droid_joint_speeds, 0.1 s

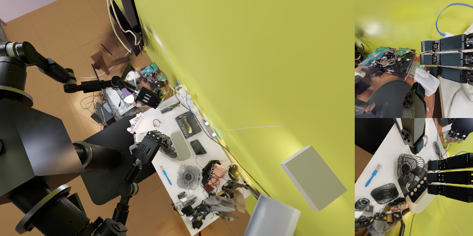R joints 79 -68 -115 -99 81 -19 -95, 336 -163 231, 20 -23 -95, -96 14 -24, 40, tips -110 -65 131, -108 -110 130, -83 -129 131, -61 -148 125. L joints -85 -76 -96 72 -86 -41 -34, 494 190 50, 43 59 -68, 86 -49 12, 18, tips -113 69 128, -104 106 126, -67 108 121, -46 128 115. Camera 393 -329 1278, 13 22 -97, 85 -52 0

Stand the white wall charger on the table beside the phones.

[0.00, 0.00, 0.00, 0.00, 0.00, 0.00, 0.00, 0.66, 0.000, 0.000, 0.000, 0.000, 0.000, 0.000, 0.000, 0.000, 0.000, 0.000, 0.000, 0.000, 0.07, 0.00, 0.04, 0.23, 0.19, 0.03, -0.28, 0.85, 0.000, 0.000, 0.000, 0.000, 0.000, 0.000, 0.000, 0.000, 0.000, 0.000, 0.000, 0.000]
